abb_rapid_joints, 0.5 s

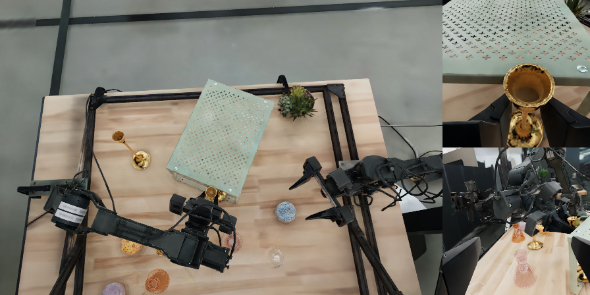R joints 6 7 3 6 -14 10, -66 -224 219, -34 94 4, 93 34 -16, 81. L joints -22 127 94 -55 -64 -85, -16 9 135, 83 -37 -43, -41 -91 -1, 24. Camera -161 -13 995, 31 -2 -95, -6 -100 0
T_ROB_R: MoveAbsJ [6.3,7.4,2.5,6.4,-13.8,9.7], vmax, fine, tool0;
T_ROB_R: g_MoveTo 80.6;
T_ROB_L: MoveAbsJ [-22.4,126.7,94.5,-54.9,-64.0,-84.9], vmax, fine, tool0;
T_ROB_L: g_MoveTo 23.6;

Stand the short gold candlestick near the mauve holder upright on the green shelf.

T_ROB_L: MoveAbsJ [-24.1,114.2,97.2,-60.1,-53.2,-71.9], vmax, fine, tool0;
T_ROB_L: g_MoveTo 0.0;
